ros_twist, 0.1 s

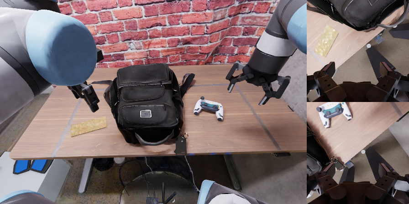R 333 -251 321, -1 1 -100, -67 -74 0, 85. L 332 253 323, 2 0 -100, -67 -74 -1, 85. Camera 12 50 644, 69 -1 -72, -4 -100 -2

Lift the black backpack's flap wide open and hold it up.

right_twist: {linear: {x: -0.001, y: 0.000, z: -0.001}, angular: {x: 0.00, y: 0.00, z: 0.00}}
right_gripper: {position: 0.085}
left_twist: {linear: {x: 0.042, y: -0.076, z: -0.063}, angular: {x: -0.01, y: 0.00, z: 0.16}}
left_gripper: {position: 0.085}
